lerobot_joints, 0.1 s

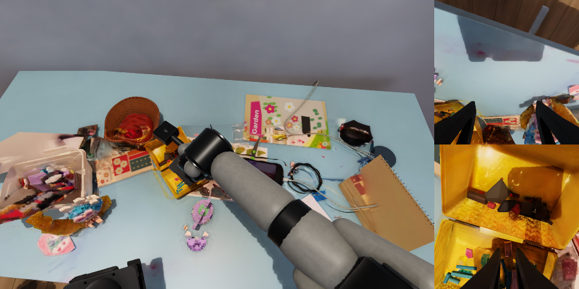R joints -38 -16 -42 -45 9 53 -17, 539 115 24, 26 31 -92, 77 -63 1, 15. L joints -80 71 -114 -124 -63 2 -43, 287 215 100, 34 8 -94, -25 97 0, 58. Camera 277 49 597, 49 -2 -87, -2 -100 1
{"right_j1.pos": -37.8, "right_j2.pos": -16.3, "right_j3.pos": -42.3, "right_j4.pos": -45.3, "right_j5.pos": 9.2, "right_j6.pos": 53.0, "right_j7.pos": -17.0, "right_grip.pos": 16, "left_j1.pos": -79.5, "left_j2.pos": 71.3, "left_j3.pos": -114.3, "left_j4.pos": -124.1, "left_j5.pos": -62.7, "left_j6.pos": 1.6, "left_j7.pos": -42.8, "left_grip.pos": 64}

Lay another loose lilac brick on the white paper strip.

{"right_j1.pos": -37.7, "right_j2.pos": -17.7, "right_j3.pos": -40.9, "right_j4.pos": -42.9, "right_j5.pos": 7.8, "right_j6.pos": 52.0, "right_j7.pos": -17.5, "right_grip.pos": 16, "left_j1.pos": -79.5, "left_j2.pos": 71.3, "left_j3.pos": -114.3, "left_j4.pos": -124.1, "left_j5.pos": -62.7, "left_j6.pos": 1.6, "left_j7.pos": -42.8, "left_grip.pos": 65}
